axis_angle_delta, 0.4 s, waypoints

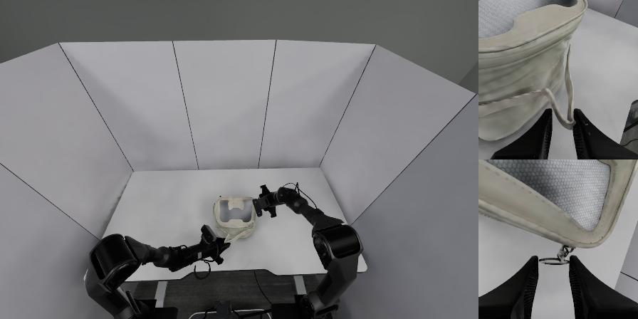R 390 -163 118, 39 32 -86, 83 28 48, 28. L 222 2 86, 41 -77 -49, -81 -56 19, 19. Camera -89 -34 904, 70 -3 -71, -3 -100 1

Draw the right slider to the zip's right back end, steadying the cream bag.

right position: 1.1 -0.1 0.1; rotation: -0.26 -0.96 0.11 3.2; gripper: 1.8
left position: -0.3 -0.2 0.0; rotation: 0.20 -0.50 -0.84 1.2; gripper: 0.8
